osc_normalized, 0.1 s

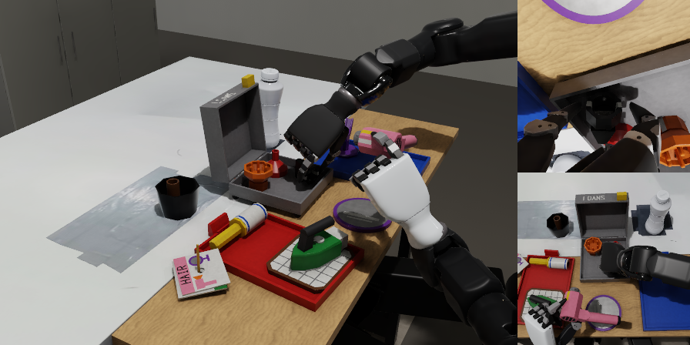R 471 -1 37, 30 -12 -95, 32 95 -2, 51, tips 22 60 204, 18 130 203, 3 68 134, -20 76 137, -43 84 138. L 308 99 187, 68 -65 34, 12 56 82, 41, tips 5 81 186, 9 144 182, 20 97 133, 42 104 129, 65 111 125. Camera 57 906 578, 45 -76 -48, -86 -51 1

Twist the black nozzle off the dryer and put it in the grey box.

[0.012, 0.021, 0.067, 0.001, -0.004, -0.043, -0.20, 0.000, 0.000, 0.000, 0.000, 0.000, 0.000, 0.000, 0.000, 0.000, 0.000, 0.000, 0.000, 0.000, 0.000, 0.000, 0.000, 0.000, 0.000, 0.000, 0.000, 0.000, 0.29, 0.000, 0.000, 0.000, 0.000, 0.000, 0.000, 0.000, 0.000, 0.000, 0.000, 0.000, 0.000, 0.000, 0.000, 0.000]
